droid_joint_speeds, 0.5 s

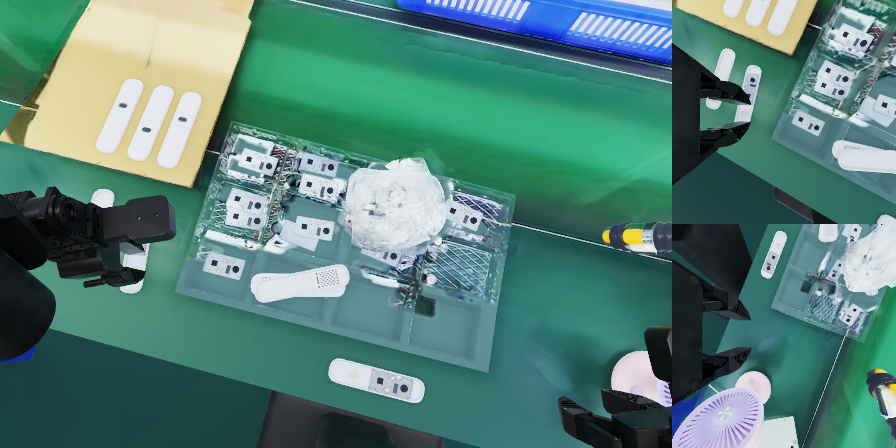R joints 68 -93 -63 -152 -153 45 -71, 215 -222 134, 16 7 -98, 37 -93 0, 49. L joints 81 73 65 -141 1 59 -67, 247 438 60, 0 0 -100, -91 -42 0, 30. Camera 210 111 692, 27 6 -96, 25 -97 1

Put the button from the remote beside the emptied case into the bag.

[0.00, 0.00, 0.00, 0.00, 0.00, 0.00, 0.00, 0.48, 0.10, -0.09, 0.04, 0.13, -0.13, -0.48, -0.04, 0.68]
